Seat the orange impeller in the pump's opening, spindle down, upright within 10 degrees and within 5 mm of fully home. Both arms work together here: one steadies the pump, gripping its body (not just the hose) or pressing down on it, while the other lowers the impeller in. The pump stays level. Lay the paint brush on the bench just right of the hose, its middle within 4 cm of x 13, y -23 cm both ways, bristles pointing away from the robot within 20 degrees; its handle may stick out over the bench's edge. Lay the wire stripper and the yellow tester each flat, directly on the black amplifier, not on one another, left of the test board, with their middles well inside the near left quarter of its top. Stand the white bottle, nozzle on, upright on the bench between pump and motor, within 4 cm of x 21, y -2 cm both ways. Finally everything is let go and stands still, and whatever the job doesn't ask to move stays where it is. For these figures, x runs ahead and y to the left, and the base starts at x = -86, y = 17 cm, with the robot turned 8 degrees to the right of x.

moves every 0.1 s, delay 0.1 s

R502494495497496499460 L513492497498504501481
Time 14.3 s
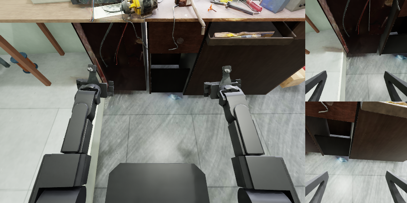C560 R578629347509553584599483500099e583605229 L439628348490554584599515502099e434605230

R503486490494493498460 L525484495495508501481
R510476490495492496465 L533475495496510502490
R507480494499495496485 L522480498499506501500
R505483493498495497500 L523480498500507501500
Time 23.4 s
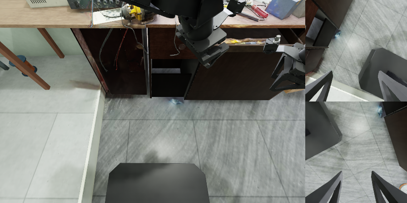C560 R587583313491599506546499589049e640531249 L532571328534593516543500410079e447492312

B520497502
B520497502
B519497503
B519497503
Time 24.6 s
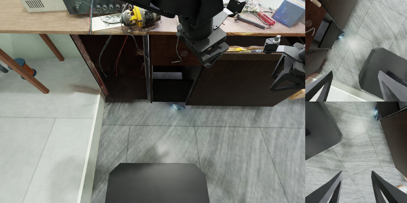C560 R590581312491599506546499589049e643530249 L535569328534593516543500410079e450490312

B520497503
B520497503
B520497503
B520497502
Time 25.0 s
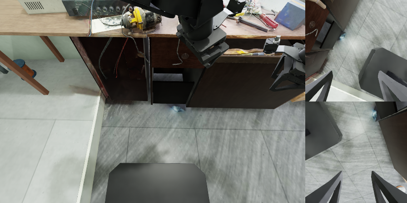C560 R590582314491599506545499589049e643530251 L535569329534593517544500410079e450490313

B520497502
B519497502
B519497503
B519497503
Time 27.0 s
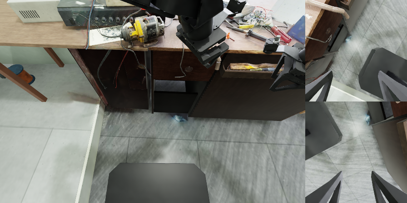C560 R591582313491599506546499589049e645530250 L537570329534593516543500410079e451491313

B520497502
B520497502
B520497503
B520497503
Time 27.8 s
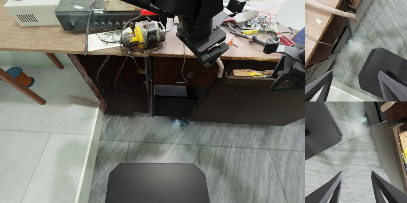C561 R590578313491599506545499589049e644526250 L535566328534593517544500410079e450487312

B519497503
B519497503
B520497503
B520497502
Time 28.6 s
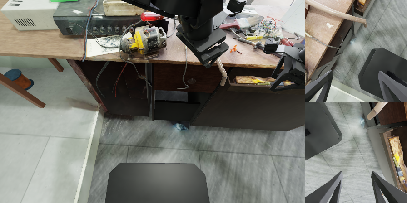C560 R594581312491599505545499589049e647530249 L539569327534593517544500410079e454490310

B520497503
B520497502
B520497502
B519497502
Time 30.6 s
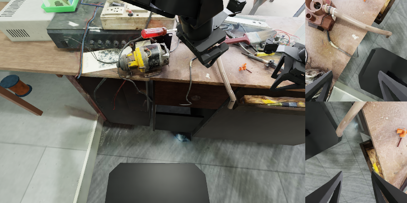C560 R586582309491599506546499589049e639530246 L531570325534593516543500410079e446491309

B520497503
B520497503
B520497503
B520497502
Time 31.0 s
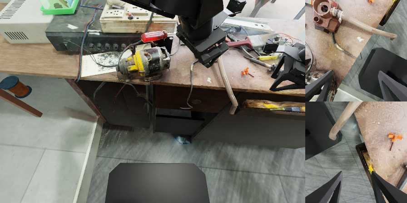C561 R591584312491599506545499589049e645532249 L536571327534593517544500410079e451492311

B519497502
B519497502
B519497503
B520497503
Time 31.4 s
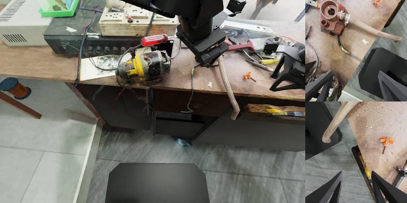C560 R589583312491599506546499589049e642531249 L534570328534593516543500410079e449491312

B520497503
B520497502
B520497502
B520497502
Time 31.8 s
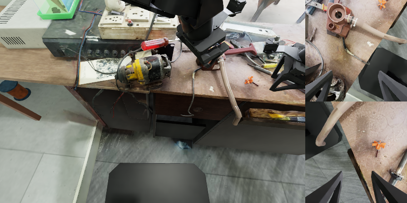C560 R589579317491599505545499589049e642528254 L534567332534593517544500410079e449488316

B520497503
B520497503
B520497503
B520497503
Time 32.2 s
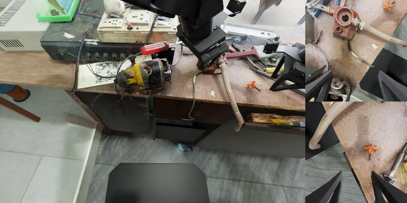C561 R590582313491599506545499589049e643531250 L535570328534593517544500410079e450491312

B519497502
B519497502
B519498502
B515498502
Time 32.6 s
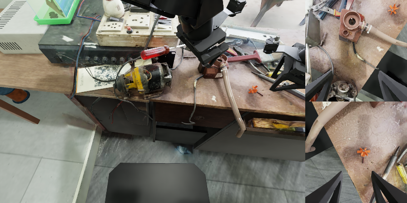C561 R589584311491599506546499589049e642532248 L534572326534593516543500410079e449493310

B510499501
B505499501
hold
hold
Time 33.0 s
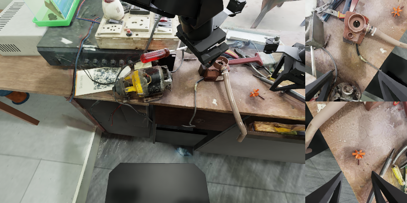C560 R589580313491599506546499589049e643529249 L535568328534593516543500410079e449489312

hold
R496514504500499500500
R493525508500498500500
R490532507497498501500
R494534502496500501500e495503514
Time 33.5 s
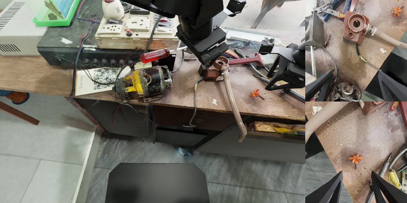C560 R588583315491599508543496590049e642530251 L535568328534593516543500410079e449489312

R500528500497501500500e498495509
R505519500498501498500
R506513503
R505514500
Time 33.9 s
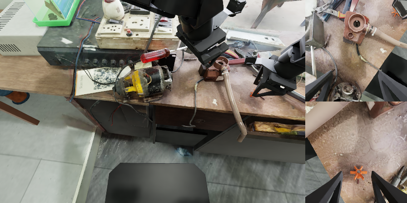C560 R585592316489599506542499591049e641531255 L535568328534593516543500410079e449489312

R504512499
R503514497e499496505
R502515498e498495506
R505511500
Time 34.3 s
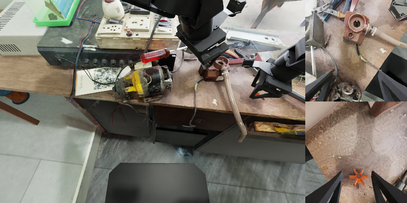C560 R585596315489599505543500590049e640531255 L535568328534593516543500410079e449489312

R505509503
R505509501
R504507500
R503506500
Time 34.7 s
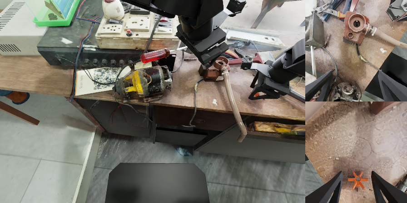C560 R585597316490599506543499590049e640530256 L535568328534593516543500410079e449489312

R502506500
R502506500
R502505500
R501504499
R500503499
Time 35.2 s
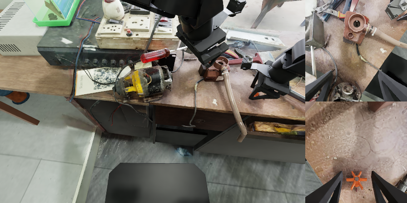C560 R586598316490599506544499590049e640530256 L535568328534593516543500410079e449489312

R500503499
R500502499
hold
hold
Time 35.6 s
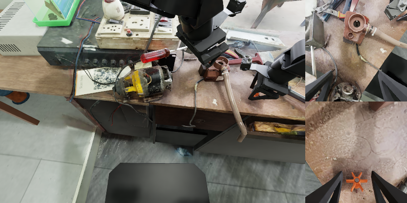C560 R586599316490599505544499590049e640531256 L535568328534593516543500410079e449489312

hold
R500500499500500500495
R500500499500500500495
R500500500500500500495
R500499500500500500495
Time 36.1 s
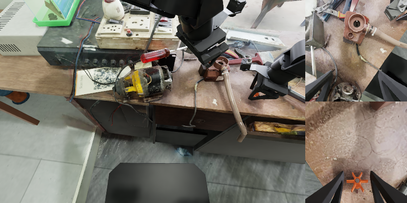C560 R586599316490599505544500590045e640531256 L535568328534593516543500410079e449489312

R500499500500500500495
R500499500500500500495
R500499500500500500495
R500499500500500500495
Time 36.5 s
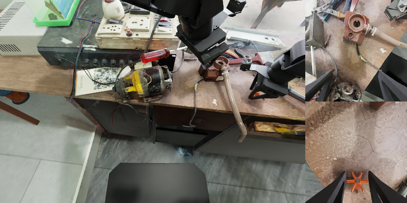C560 R586599316490599505544500590038e640531256 L535568328534593516543500410079e449489312

R500499500500500500495
R500499500500500500495
R500499500500500500495
R500499500500500500495
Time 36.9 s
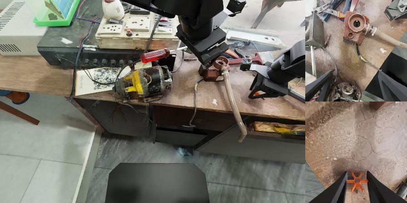C560 R586599316490599505544500590033e640531256 L535568328534593516543500410079e449489312

R500499500500500500495
R499484501501500500508
R499469501501500501500
R497465505503499502500
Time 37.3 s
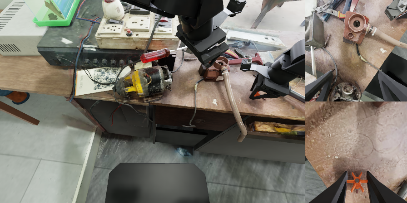C560 R586597315491600502544502590033e640530256 L535568328534593516543500410079e449489312

R496463510507500506500
R492464511508501511500
R489466514510501515500e506484490
R487470516512501517500e505487490
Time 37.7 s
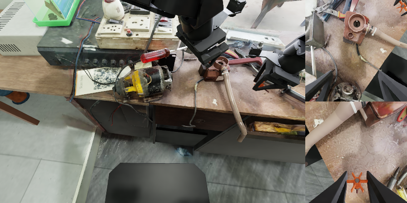C560 R582586318478597509544502590033e641527255 L535568328534593516543500410079e449489312

R490475514511501516500
R489478513509501516500
R490478514509502517500 L513502505503503493500
R492480515509503517500 L525504510505506486500
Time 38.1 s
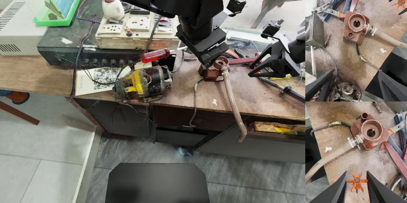C560 R574577324454586522543499590033e642525253 L536567328536592517542500409079e449490312

R494486515509504516500 L527510513505505484500
R494488516509503517500 L527512513505505483500
R494491515509503516500 L522515513504506484500
R493492517509504516500 L517519515504506484500
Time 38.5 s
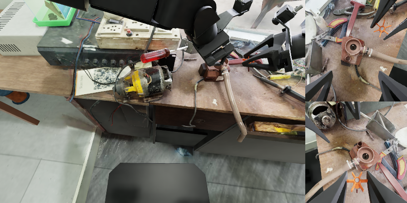C560 R568571329434567534544499590033e642527251 L547570332559578520532500405079e449498314

R488492516509502517500 L509527515503504487500
R487494515508501516500 L502531513501502492500
R491496511505501510500 L497523511501500496500
R495496510504501508500 L496520509
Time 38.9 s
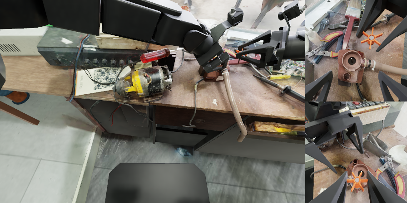C560 R563568334422546541546499589033e641531252 L552578336573566518524499403079e450510316

R495493510505501509500 L498519505
R494496510505501508500 L499521503
R495497508504501507500e496514501 L499519501
R497496507503501505500 L502513499
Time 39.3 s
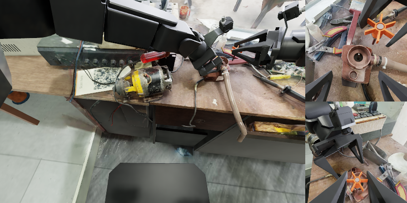C560 R560567337417535544547499588033e640535253 L551584338573565519526500403079e450514316

R497496507503502505500 L503511499
R497496507504501506500 L503512498
R496497506503501506500 L503513498
R497499507503501506500 L503512498
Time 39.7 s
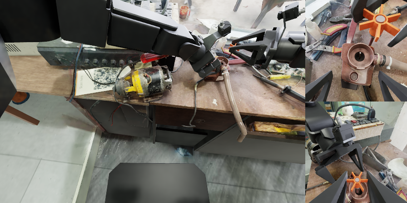C560 R558566338415527546547499588033e639538254 L552586339573565520526500403079e451516316

R497497507503501506500 L503511499
R499499506502501503500 L502509499
R500498503 L501507498
R502497503 L501505497
